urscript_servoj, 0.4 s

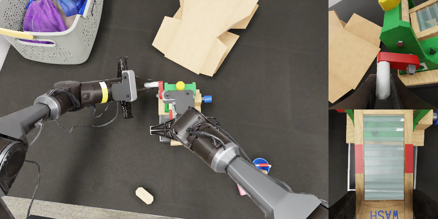R joints 49 109 -81 -14 55 44, 319 -31 124, 29 5 -96, 17 -99 0, 59. L joints -9 115 -62 80 -42 -12, 435 76 125, 45 -75 -47, -84 -18 -52, 14. Camera 85 -12 854, 36 4 -93, 12 -99 0
servoj([0.8509, 1.9068, -1.4186, -0.2409, 0.9589, 0.7608]) # right
rq_move(103) # right
servoj([-0.1485, 2.0051, -1.0805, 1.3917, -0.7410, -0.2022]) # left
rq_move(221) # left

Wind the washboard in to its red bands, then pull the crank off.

servoj([0.8398, 1.9276, -1.4543, -0.2298, 0.9665, 0.7333]) # right
rq_move(132) # right
servoj([-0.1363, 2.0947, -1.0724, 1.3237, -0.7543, -0.0958]) # left
rq_move(255) # left
